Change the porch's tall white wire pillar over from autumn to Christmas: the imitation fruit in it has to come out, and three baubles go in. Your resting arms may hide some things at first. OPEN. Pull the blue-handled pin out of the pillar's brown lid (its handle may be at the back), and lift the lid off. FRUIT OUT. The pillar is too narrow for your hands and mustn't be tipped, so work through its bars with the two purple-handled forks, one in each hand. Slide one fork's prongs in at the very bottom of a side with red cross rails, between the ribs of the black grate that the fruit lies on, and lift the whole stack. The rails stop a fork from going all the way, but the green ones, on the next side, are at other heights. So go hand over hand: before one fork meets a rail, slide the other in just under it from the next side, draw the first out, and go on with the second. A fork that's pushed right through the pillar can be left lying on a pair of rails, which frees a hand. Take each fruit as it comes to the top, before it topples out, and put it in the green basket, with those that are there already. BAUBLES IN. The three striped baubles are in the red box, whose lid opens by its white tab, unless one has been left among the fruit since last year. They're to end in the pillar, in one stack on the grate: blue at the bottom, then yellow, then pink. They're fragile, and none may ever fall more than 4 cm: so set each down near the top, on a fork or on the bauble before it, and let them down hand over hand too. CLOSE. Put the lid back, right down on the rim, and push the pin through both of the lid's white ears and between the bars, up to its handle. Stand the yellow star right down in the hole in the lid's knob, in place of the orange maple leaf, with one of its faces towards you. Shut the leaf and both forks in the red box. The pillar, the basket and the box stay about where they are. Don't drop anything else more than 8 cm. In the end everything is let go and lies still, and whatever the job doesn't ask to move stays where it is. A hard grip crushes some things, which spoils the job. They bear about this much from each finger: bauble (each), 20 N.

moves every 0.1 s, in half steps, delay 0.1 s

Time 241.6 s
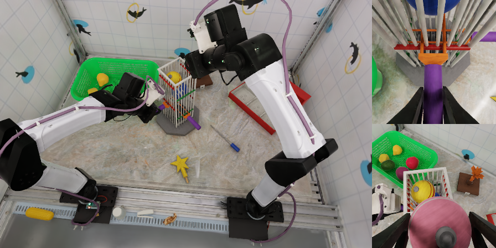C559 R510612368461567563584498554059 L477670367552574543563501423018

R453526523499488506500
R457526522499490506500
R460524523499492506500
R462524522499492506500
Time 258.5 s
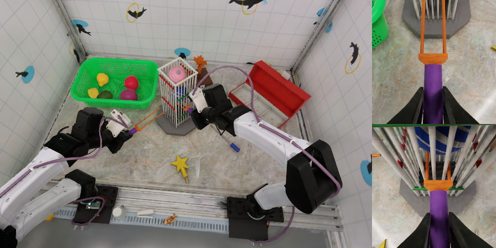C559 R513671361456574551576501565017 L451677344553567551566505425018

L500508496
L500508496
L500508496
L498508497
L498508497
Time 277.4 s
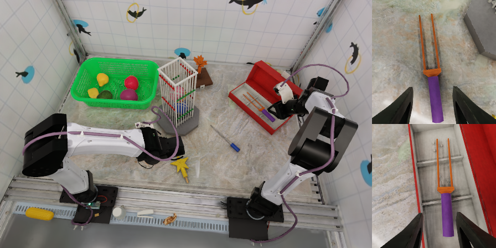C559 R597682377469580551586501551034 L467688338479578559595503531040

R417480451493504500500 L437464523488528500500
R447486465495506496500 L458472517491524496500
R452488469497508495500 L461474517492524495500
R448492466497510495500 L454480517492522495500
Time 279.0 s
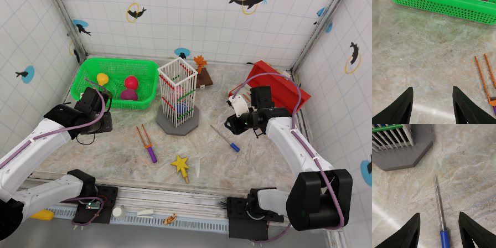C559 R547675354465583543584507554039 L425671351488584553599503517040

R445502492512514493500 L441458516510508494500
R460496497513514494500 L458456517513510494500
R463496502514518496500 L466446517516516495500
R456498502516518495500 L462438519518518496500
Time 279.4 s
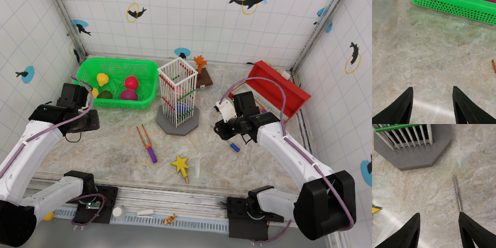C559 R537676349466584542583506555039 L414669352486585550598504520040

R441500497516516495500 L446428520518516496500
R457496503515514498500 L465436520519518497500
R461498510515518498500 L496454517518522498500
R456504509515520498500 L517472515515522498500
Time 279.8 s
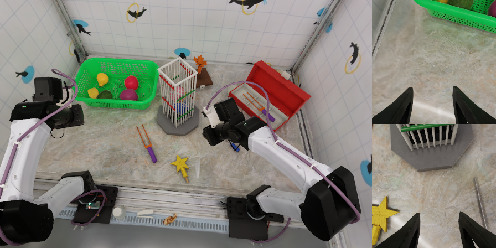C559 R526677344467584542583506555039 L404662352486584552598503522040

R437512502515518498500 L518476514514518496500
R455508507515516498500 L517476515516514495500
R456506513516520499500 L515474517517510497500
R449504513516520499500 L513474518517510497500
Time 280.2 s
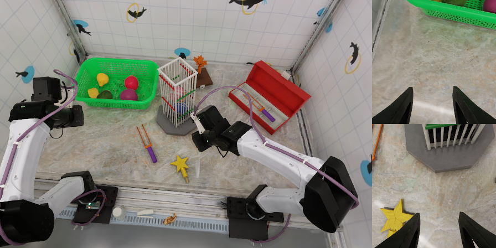C559 R516680340468585542584504554039 L405662352489585552599503516040

R432506508516518499500 L511474517515506498500
R446496515517516501500 L505476516515504498500
R439482524520518506500 L503480517513502499500
R429478523521518508500 L500484514510502501500
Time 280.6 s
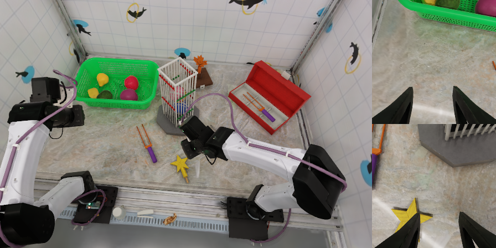C559 R508685335472587541585502553039 L407661353492583555599501513040

R415484518521516508500 L497490511506500501500
R432484516520514506500 L497494507
R435486520520516506500 L498498504
R429484519520516506500
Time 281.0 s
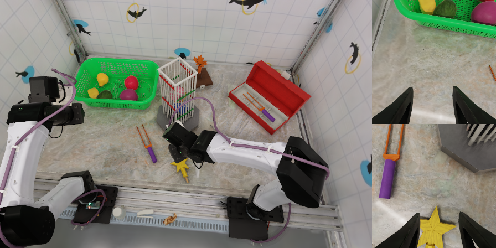C559 R497687333473587542585502552039 L407659354493581558599501512040

R418488516520516506500 L497504499
R431488515519514507500 L499504498
R444486521519514507500 L499504498
R453484523519514507500 L499504498
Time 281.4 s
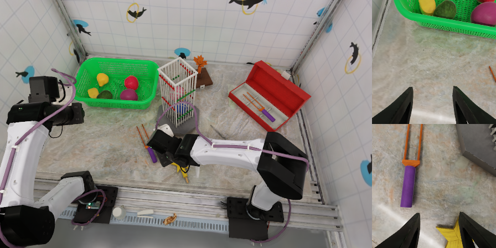C559 R486689330474586543586501551039 L407659354492581558599501512040

R452484521518514505500 L499504498
R455486519517512504500
R463486521517512504500
R475488520517510501500
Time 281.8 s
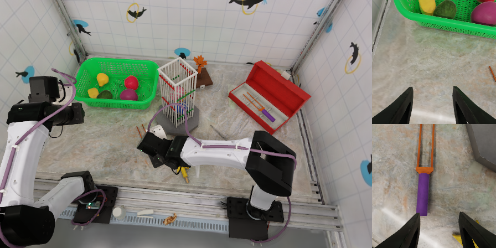C559 R479689330473585545587502549039 L407659354493581558599501512040

R481490519516510499500
R480490517516510499500
R480490517516510499500
R483492518515508498500
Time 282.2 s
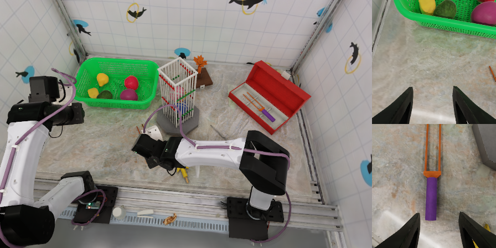C559 R475689329472584546588503548039 L407659354493581558599501512040

R490494518515508498500
R498492520514508496500
R503492519514508496500
R501492521514508496500
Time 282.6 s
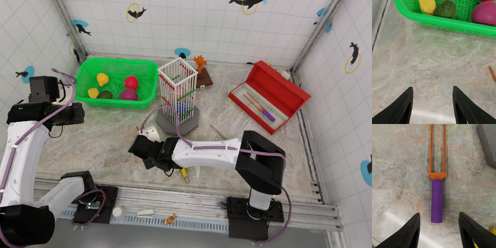C559 R473689329472584547588503547039 L407659354493581558599501512040

R503492519514508496500
R503492519514508496500
R503492517512506497500
R504494514511504498500
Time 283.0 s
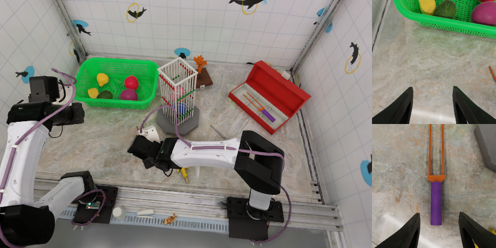C559 R473688330474583549589501546039 L407659354493581558599501512040

R502496511506504499500
R501498506
hold
hold
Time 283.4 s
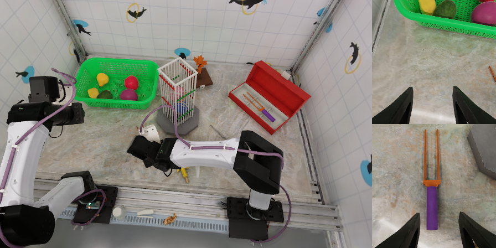C559 R474688331476581553590499544039 L407659354493581558599501512040

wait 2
R483516506500498504500
R467534511501496509500
R467532511502496511500
R470536512501496509500
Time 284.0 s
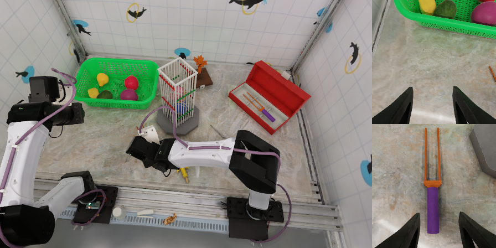C559 R472691332476581553590498544039 L407659354493581558599501512040

R476534510501496506500
R481536507500496504500
R487538506
R492532505
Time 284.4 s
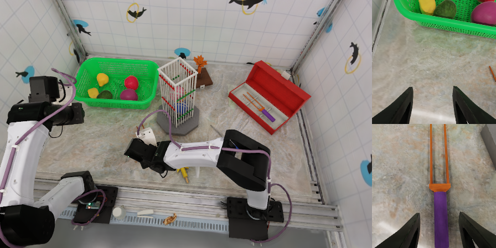C559 R469696333474581553590499544039 L407659354493581558599500512040

R494530506
R499528503
R504528502499496498500
R507528503
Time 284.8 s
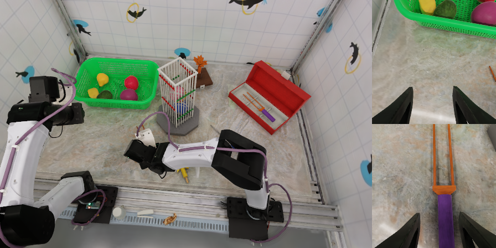C559 R468698334473580554590501544039 L407659354492581558599500512040

R508532505498496497500
R510534505497496495500
R512532504497498495500
R511526503
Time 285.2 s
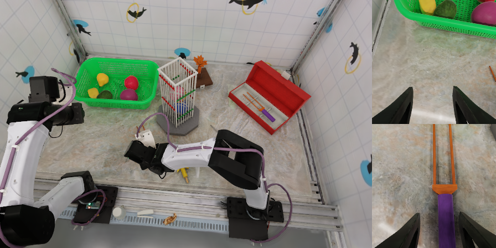C559 R468701334474581553590499544039 L407659354492581558599501512040

R508520502
R508518502
R508518502
R508518502
R508516502
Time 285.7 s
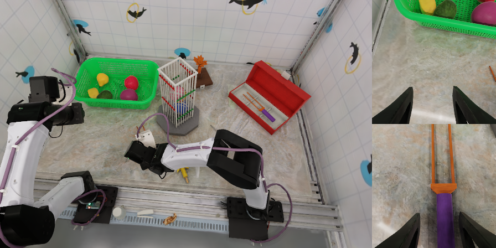C559 R468701334475581553590499544039 L407659354492581558599501512040

R507516503
R503510501
R499504498
R498500497
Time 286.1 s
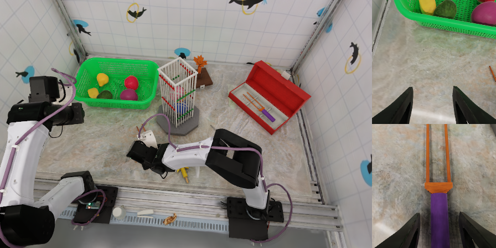C559 R470703335475581553590498544039 L407659354492581558599501512040

R498500497
hold
hold
hold
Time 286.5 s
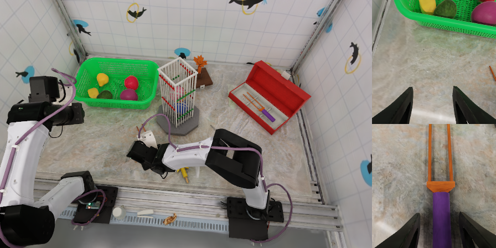C559 R469704334475581552589499545039 L407659354492581558599501512040

R500498500500500500460
R500498500500500500460
R500498500500500500483
R500498500500500500484
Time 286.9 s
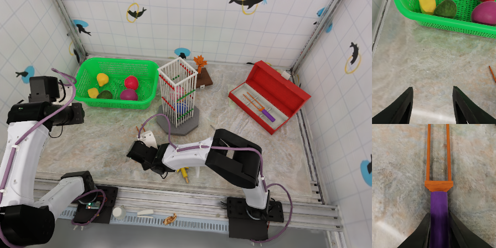C559 R469704334475581552589499545017 L407659354492581558599501512040

R500498500500500500484
R510478496498500497490
R519456493497500492490
R527438483499500494490
R532418473499502498490
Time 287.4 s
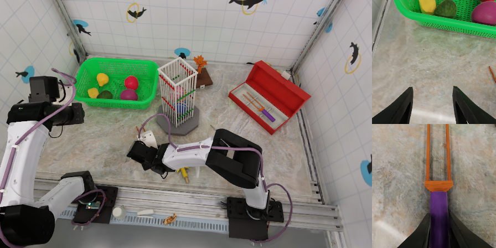C559 R470703334476582552589498545017 L407659354492581558599501512040

R538416462
R546426452500500504490
R563448439499500498490
R576460436499500494490
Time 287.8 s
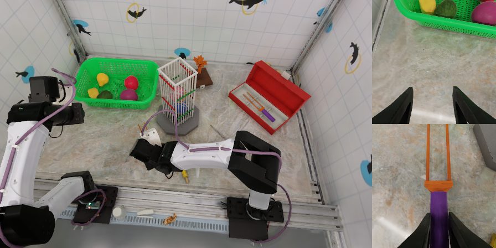C559 R475693329474582551589499546017 L407659354492581558599501512040

R558468457499502494490
R562464463
R569462464502504496490
R585458454503502493490
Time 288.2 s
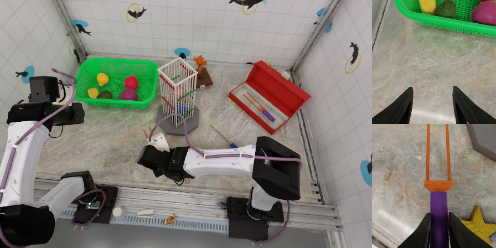C559 R483689322474583549588499548017 L407659354492581558599501512040

R568462465503502493490
R570460473503502493490
R582466477502500492490
R598464472504498491490
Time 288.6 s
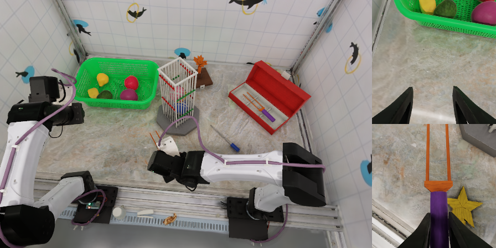C559 R492684316474584548587499550017 L407659354492581558599501512040

R578468477503498493490
R577470480502494492490
R585474485501492490490
R599472485500488488490
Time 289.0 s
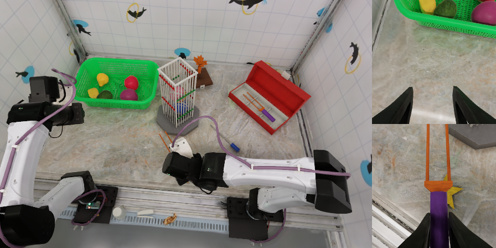C559 R502679313473583548586499551017 L407659354492581558599501512040

R603468492499484491490
R603472499497480492490
R592484499496480490490
R582488507497486492490
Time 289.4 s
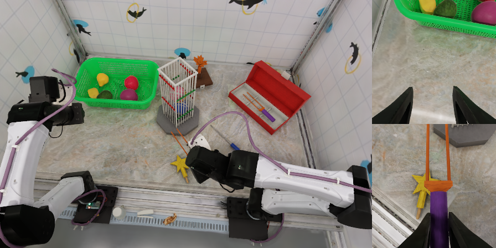C559 R516672314469583547583499555017 L407659354492581558599501512040

R576488519500492496490
R577486529500498500490
R556488517
R550490516500490500490
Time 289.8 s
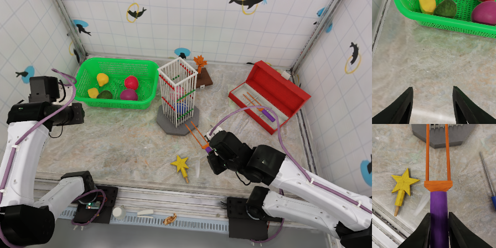C559 R529669320470582550585500552017 L407659354492581558599501512040

R550494520500488500490
R562494532500492500490
R544492522501488502490
R534494521501480502490
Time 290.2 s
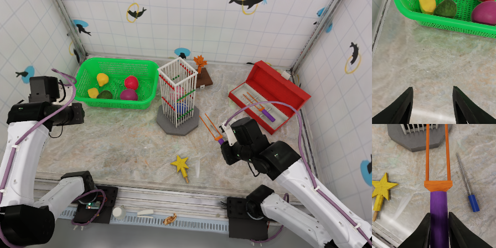C559 R540669327474582551588499547017 L407659354492581558599501512040

R532492529502476503490
R543488542505478504490
R522484531507478503490
R514478538510476505490
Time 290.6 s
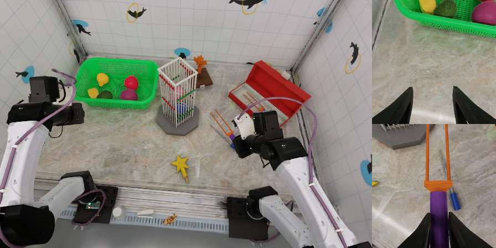C559 R551671332475584549588500547017 L407659354492581558599501512040

R519468552516480507490
R539464570518488505490
R527458566519488504490
R526462568521486503490
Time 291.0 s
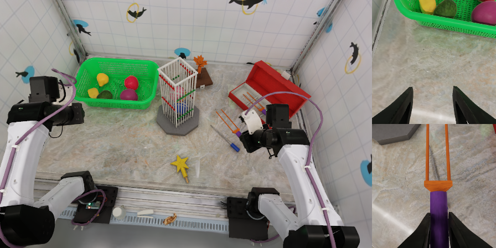C559 R558673338473585545587502549017 L407659354492581558599501512040

R529466572521484503490
R542464582521488503490
R529464572521488503490
R529466572523486502490
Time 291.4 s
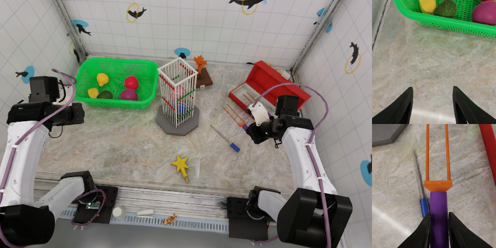C559 R566674346472585545587502550017 L407659354492581558599501512040

R532470574520486502490
R543474584520488502490
R533472571519490500490
R531476568517492501490
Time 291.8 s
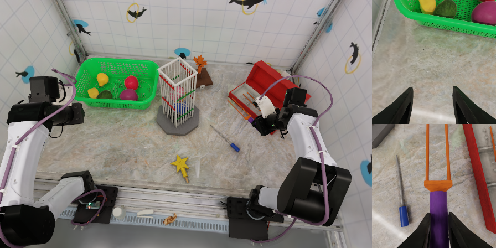C559 R574676355472584545586501551017 L407659354492581558599501512040

R536478572515492502490
R548486583512494504490
R534484566512494504490
R532486562512494504490
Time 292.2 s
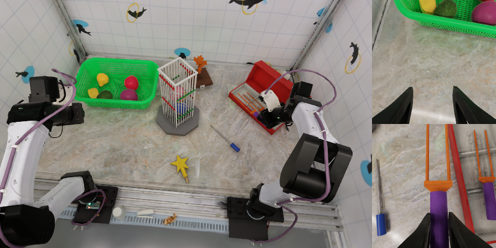C559 R580678363472584546586500552017 L407659354492581558599501512040

R533488564512494504490
R546494577510494505490
R532492562509494504490
R531492561511494503490
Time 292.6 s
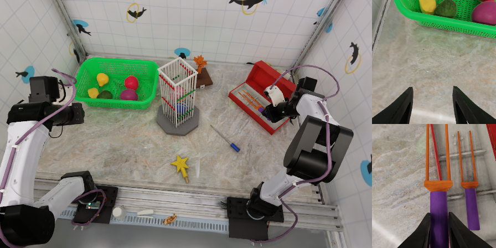C559 R589682372472585545586501552017 L407659354492581558599501512040

R532494562512494504490
R541498569512496504490
R538500564510496505490
R523504547509496504490
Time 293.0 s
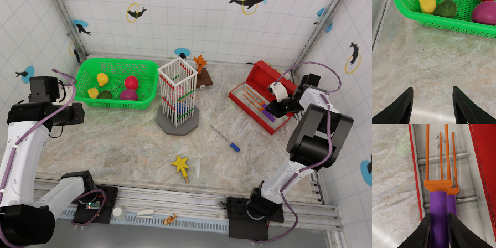C559 R596686379472585545586500552017 L407659354492581558599501512040

R510504539512496504490
R503506531512496504490
R504506528510498505490
R500504523509498506490
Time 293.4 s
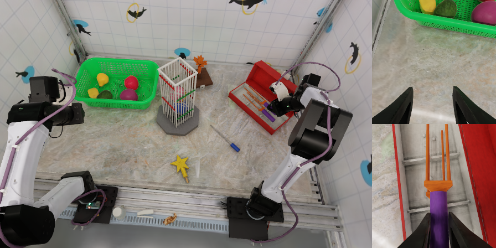C559 R599689383473584546586499552017 L407659354492581558599501512040

R495504515507498507490
R492502510504498507490
R487506506503498508490
R486512500499498510490
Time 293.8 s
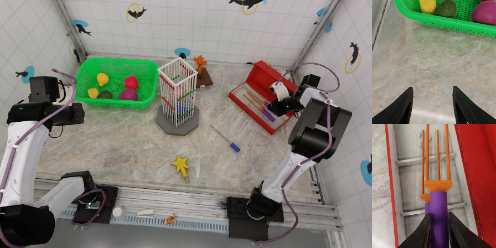C559 R600690384474584548586498551017 L407659354492581558599501512040

R485518498499498510490
R485516498499498510490
R486510500499498510490
R488502503501498509490
